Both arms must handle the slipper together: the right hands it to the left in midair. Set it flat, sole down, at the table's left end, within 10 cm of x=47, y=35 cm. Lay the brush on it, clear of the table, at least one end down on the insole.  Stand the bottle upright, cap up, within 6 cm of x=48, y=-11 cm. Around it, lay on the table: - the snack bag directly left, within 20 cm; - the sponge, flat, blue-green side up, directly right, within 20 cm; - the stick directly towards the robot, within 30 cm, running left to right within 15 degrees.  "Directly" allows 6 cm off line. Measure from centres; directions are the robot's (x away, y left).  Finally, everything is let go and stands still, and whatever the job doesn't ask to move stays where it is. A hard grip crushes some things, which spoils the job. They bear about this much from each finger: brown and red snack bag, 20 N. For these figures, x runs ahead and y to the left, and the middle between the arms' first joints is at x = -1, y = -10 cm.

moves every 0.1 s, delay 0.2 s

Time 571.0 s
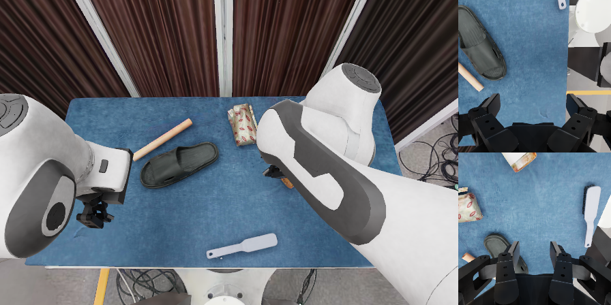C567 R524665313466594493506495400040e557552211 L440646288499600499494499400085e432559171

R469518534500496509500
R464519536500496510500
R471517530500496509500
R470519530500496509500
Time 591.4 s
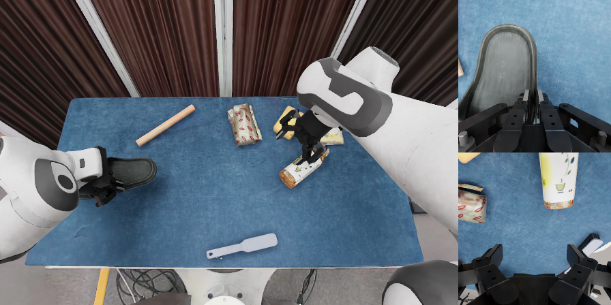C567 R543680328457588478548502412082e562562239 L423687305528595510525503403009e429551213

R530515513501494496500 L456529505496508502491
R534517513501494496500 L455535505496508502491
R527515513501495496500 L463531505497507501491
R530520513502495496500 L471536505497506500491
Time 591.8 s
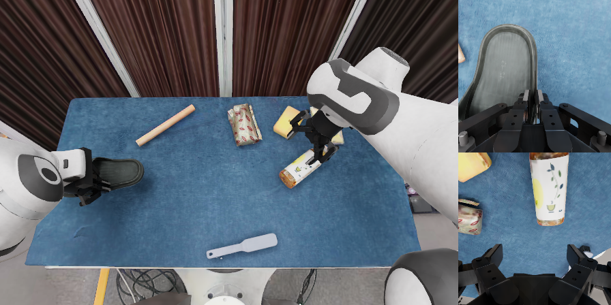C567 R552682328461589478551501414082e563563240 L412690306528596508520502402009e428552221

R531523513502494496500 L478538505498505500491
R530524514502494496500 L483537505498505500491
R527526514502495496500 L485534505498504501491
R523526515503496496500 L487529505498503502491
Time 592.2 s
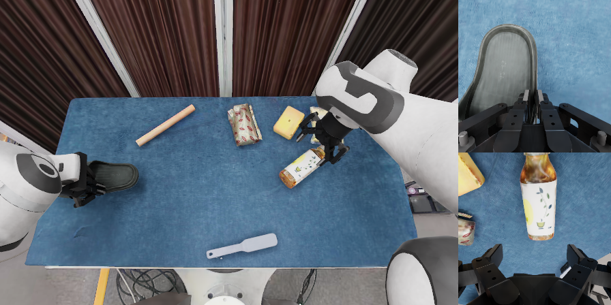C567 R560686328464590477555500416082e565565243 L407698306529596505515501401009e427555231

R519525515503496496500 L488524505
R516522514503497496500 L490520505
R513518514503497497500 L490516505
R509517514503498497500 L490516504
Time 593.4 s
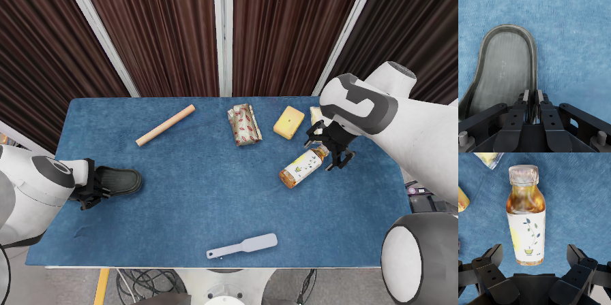C567 R568696328468592476558499419082e567569248 L405710307529596503513499401009e427560243

R501509511503499498500 L491508503
R501509511502499498500 L492508502
R501508509 L495506502
R501506507 L498504501
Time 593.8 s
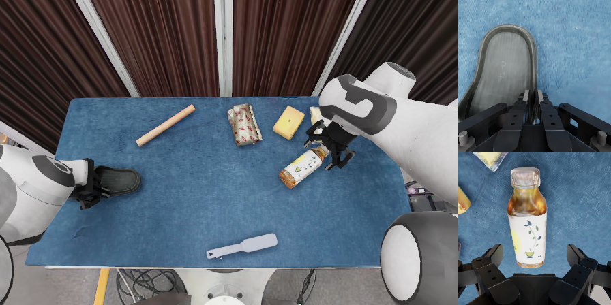C567 R568697329468592477559500419082e567569248 L404711307528596503513500401009e427560244

R501503505
R501501504
R501499502
hold
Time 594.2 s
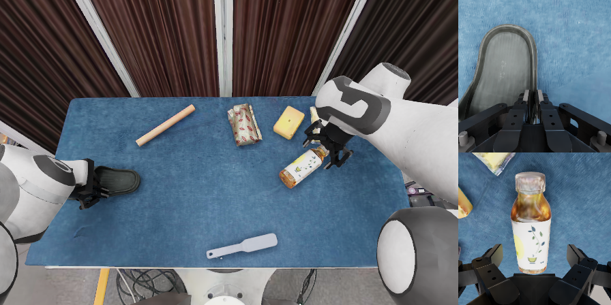C567 R568699331470593477560500420082e567570249 L403712308527596503512499401009e426561246

hold
R500499498
R500499498
R499499498
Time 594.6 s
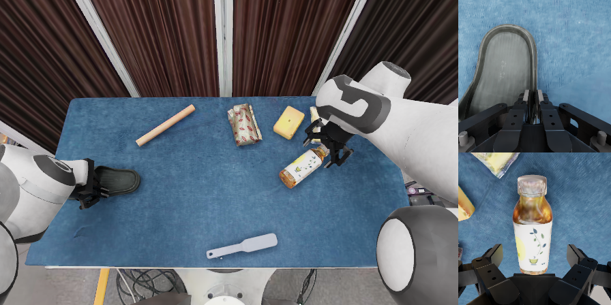C567 R568699331470593478559500420082e567571250 L403712308527596503512499401009e426561246

R499499498
R499499498
R499499498
R500499498
R500499498
R500499498
R500499498
R500499498
R500499498
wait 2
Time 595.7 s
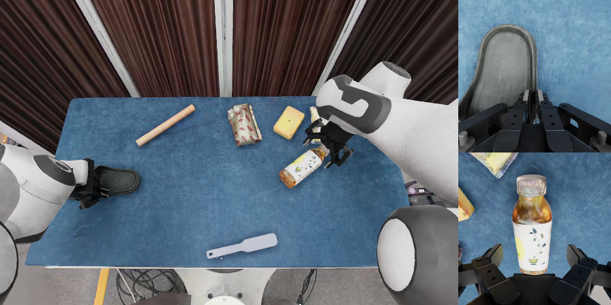C567 R568699331470593477559500419082e567571250 L403712308527596503512499401009e426561246

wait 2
L500499500501500500526
L500499500501500500526
L500499499500500500525
L500499499500500500516
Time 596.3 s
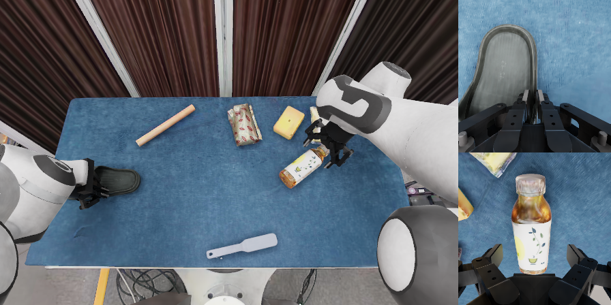C567 R568699331470592477559500419082e567571250 L403712308527596503512499401011e426561246

L500500499500500500506
L500500498
hold
hold
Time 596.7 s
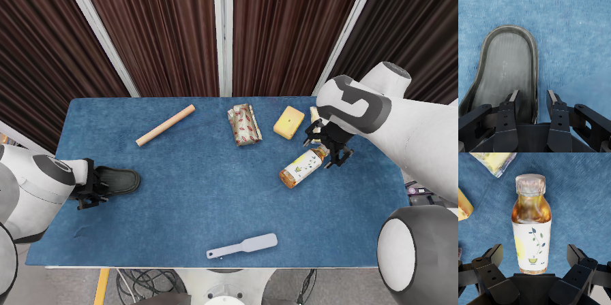C567 R568699331470592477559500419082e567571250 L403712308527596503512500401036e426561246

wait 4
L498488500
L496475500
L497454497
L499437493499499500500
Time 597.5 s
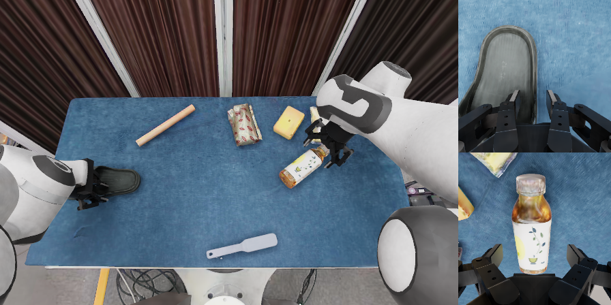C567 R568698331470593477559500419082e567570250 L403712308527596504512500401035e426561245

L520432486498498501500
L540435479498497502500
L553450475497497502535
L557465473497497502535
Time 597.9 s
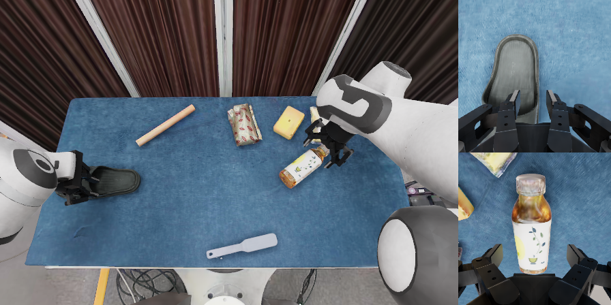C567 R568698331470592477559500419082e567570250 L402696308525597504511502401035e427555231

L554476473497497502532
L538486478497497502522
L536489480497497502513
L536490482497497503500
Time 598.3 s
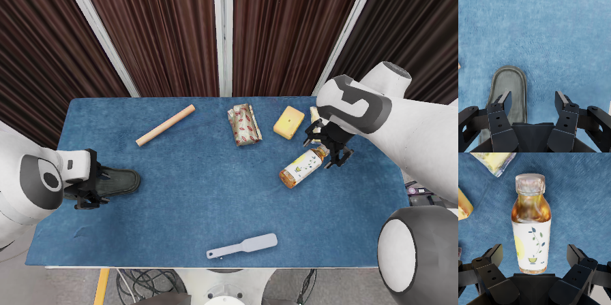C567 R568698331470592477559500419082e567570250 L418685303524597505512502401062e429551212

L541490482497497504500
L534491485498498504500
L536492485498497504500
L537492484498497504500
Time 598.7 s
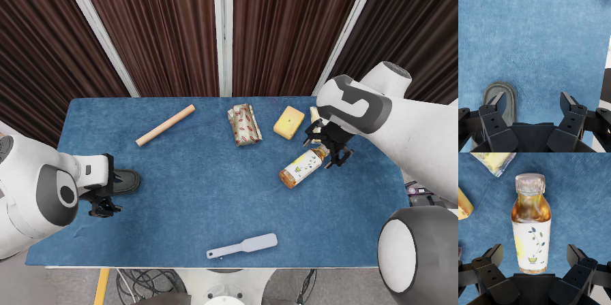C567 R568698331470592477559500419082e567570250 L429683298522597504513501401070e430551203

L541492483498497504500
L533494485498497504500
L534494485498497504500
L536495484498497505500
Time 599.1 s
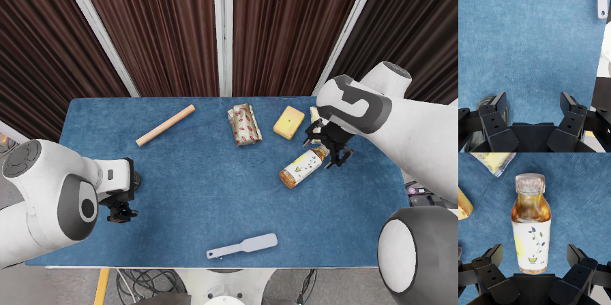C567 R568698331470592477559500419082e567570250 L439681295520598503514500401070e432551197

L542495483498497505500
L534496486498497504500
L536496486498497504500
L537496485498496504500
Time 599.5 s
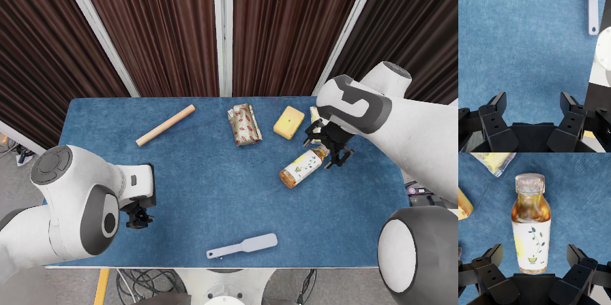C567 R568698331470592477559500419082e567570250 L451679291517599503515500401070e433552192

L543497483498496504500
L536497486498497503500
L539498485498497502500
L541498485498496502500
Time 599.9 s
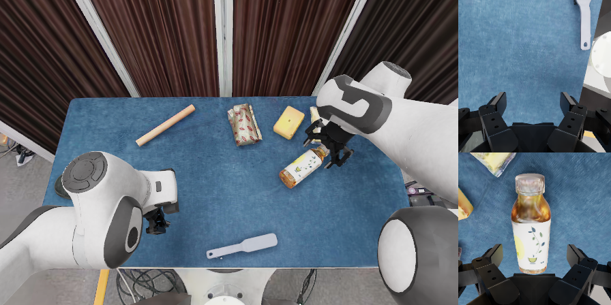C567 R568698331470592477559500419082e567570250 L462679287512599503516501401070e434552189

L546499483498496502500
L539499486498496502500
L541499487498496502500
L543499489498496502500
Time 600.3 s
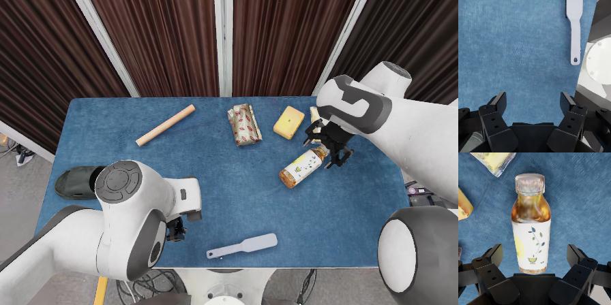C567 R568698331470592477559500419082e567570250 L472679283510599503516501401070e435553187

L549500488498496502500
L543501490497496501500
L545504490497496501500
L547507490496496502500
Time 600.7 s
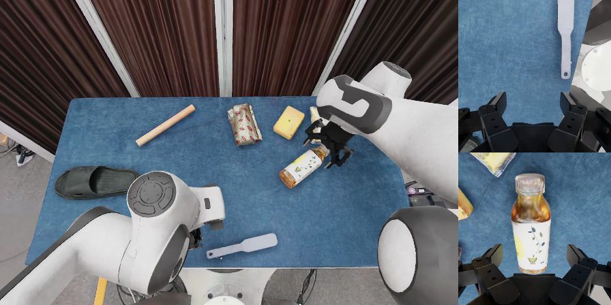C567 R568698331470592477559500419082e567570250 L483679278507600504517502402070e436553187

L553509488496496502500
L546508491496496501500
L547511491497497501500
L547514491497496502500
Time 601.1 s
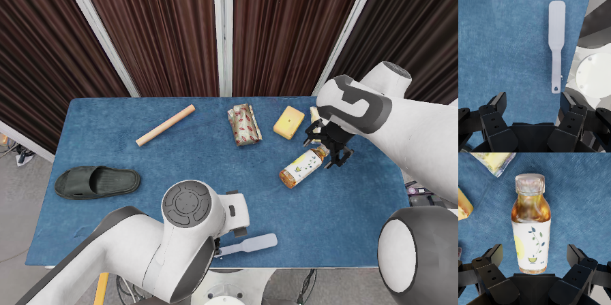C567 R568698331470592477559500419082e567570250 L493680275504600503519502402070e439552189

L551517489497496502500
L543515491497497502500
L540521493497498502500
L534524496497498502500
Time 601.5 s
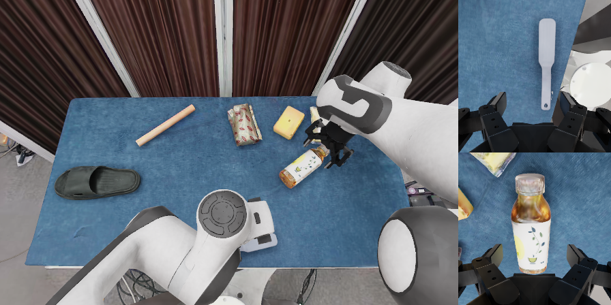C567 R568698331470592477559500419082e567570250 L504682271503600502520502402070e442552195

L532526497497497502500
L529525497497497502500
L526522499497497501500
L521516501498497501500
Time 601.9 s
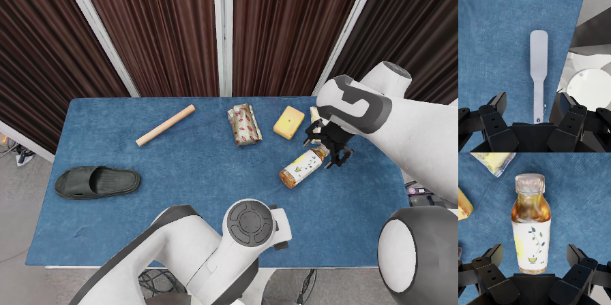C567 R568698331470592477559500419082e567570250 L512688268501600502520502402070e446552203

L516514502498497500500
L513514503
L511514502
L510514502
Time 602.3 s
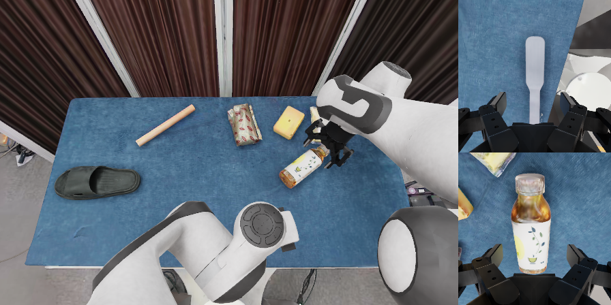C567 R568698331470592477559500419082e567570250 L515692267501600501521501402070e449552210

L510514501
L510514501
L510513502
L509510502
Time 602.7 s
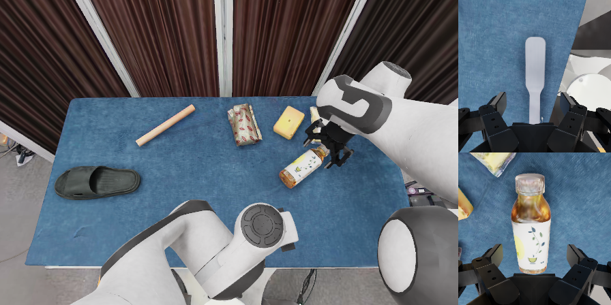C567 R568698331470592477559500419082e567570250 L516695267501600501521501402070e450552214

L509507502
L509505502
L509503503
L509503503
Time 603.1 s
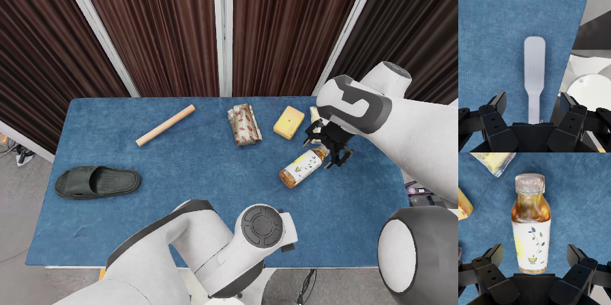C567 R568698331470592477559500419082e567570250 L516697267501600501521500402070e451553217

L508503502
L505503501
L502503500
hold
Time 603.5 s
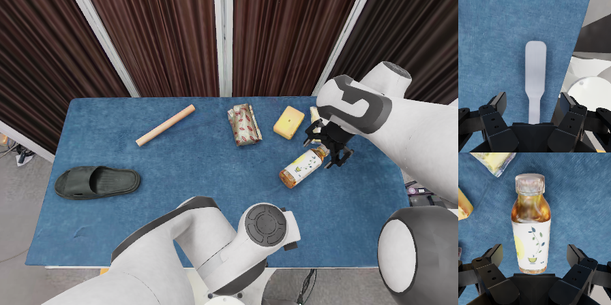C567 R568698331470592477559500419082e567570250 L518697268501600501523500403070e451553219

hold
L499499500
L499498500
L499498500
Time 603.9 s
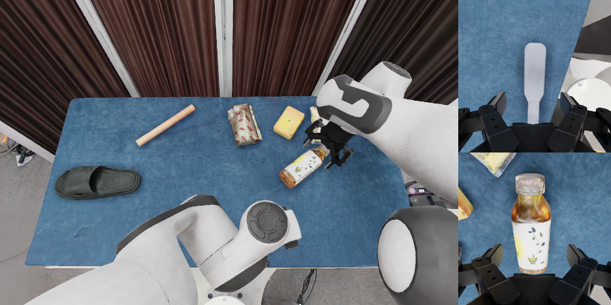C567 R568698331470592477559500419082e567570250 L518698268501600499523499403070e452554221

L499498499
L498498499
L498498499
L498498499
L498498499
L498498499
L498498499
L498499499
L498500499
L498500499
L499501498
L499501499
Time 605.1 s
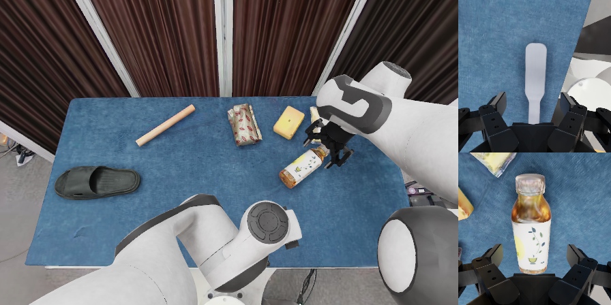C567 R568698331470593477559500419082e567570250 L518698268501600500523500403070e452554220

hold
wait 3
L502509499500501500500
L504518499500502500500
L505527499
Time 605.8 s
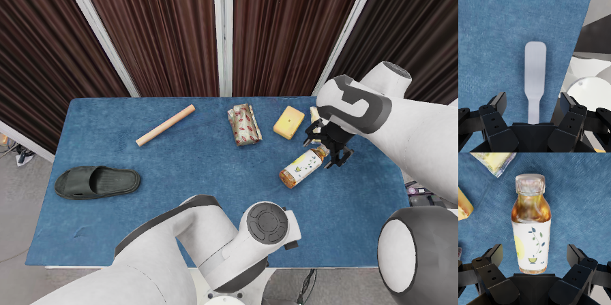C567 R568698331470593477559500419082e567570250 L518698268500600500523500403070e452554220

L507533499
L507530500
L507529500498500498500
L508525502
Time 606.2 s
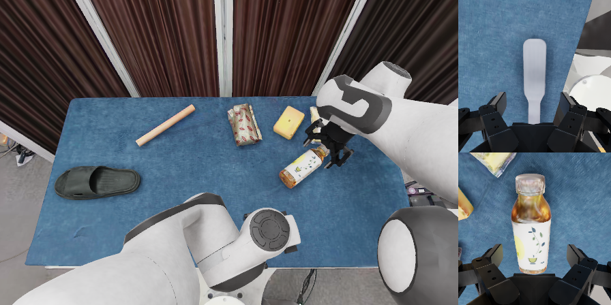C567 R568698331470593477559500419082e567570250 L517701267498600502521502402070e452554223

L509522503
L510519504
L510517504
L509517504
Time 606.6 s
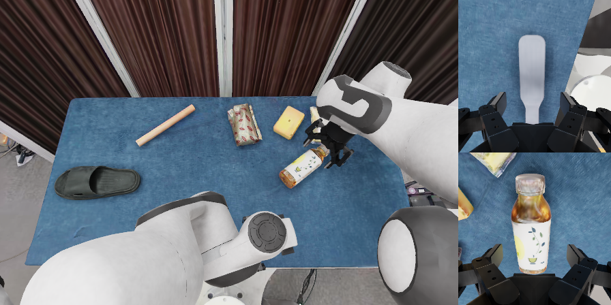C567 R568698331470593477559500419082e567570250 L517708266498600501520502402070e454557231

L508517504
L508518504
L508516504
L508513504
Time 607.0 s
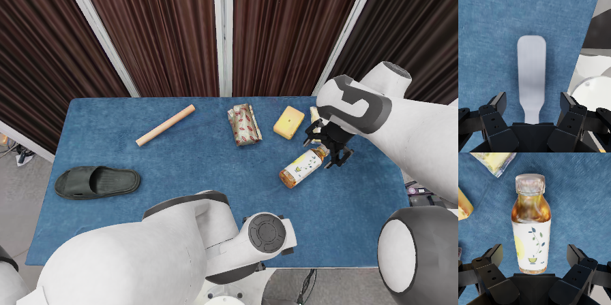C567 R568698331470593477559500419082e567570250 L517710267498600501520502402070e456558233

L508511504
L508509504
L508508504
L508508504
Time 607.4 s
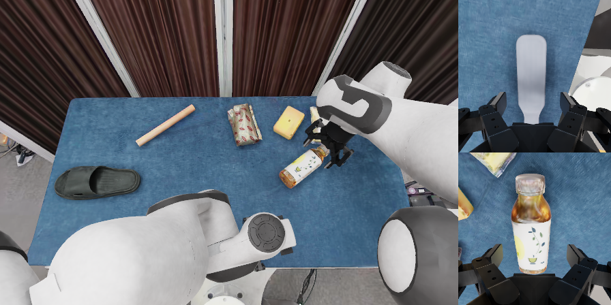C567 R568698331470593477559500419082e567570250 L517712267498600501520501402070e457559235

L506507503
L504506502
L503504501
hold
